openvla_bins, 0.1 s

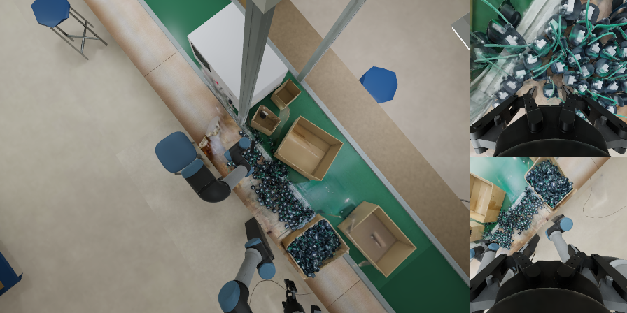R 217 582 800, 0 6 100, -11 99 -6, 85. L 61 -73 1491, 0 6 100, -19 98 -6, 56. Camera 1510, 0 -5 -100

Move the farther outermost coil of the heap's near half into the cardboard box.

128 128 128 128 128 128 255 127 128 129 128 128 128 157
